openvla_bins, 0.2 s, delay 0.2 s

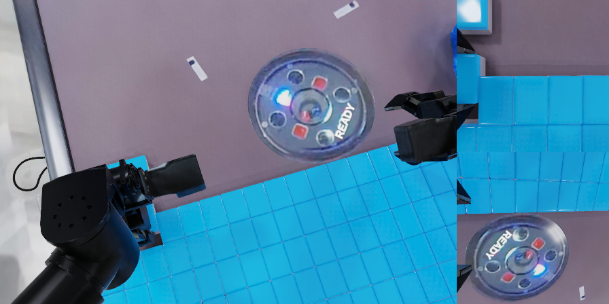R 267 -35 887, -42 3 91, -23 -97 -8, 65. L -140 109 918, 12 31 94, 28 90 -33, 51. Camera 925, 0 -33 -94

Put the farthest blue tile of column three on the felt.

128 128 128 128 128 128 157 128 128 128 128 128 128 91
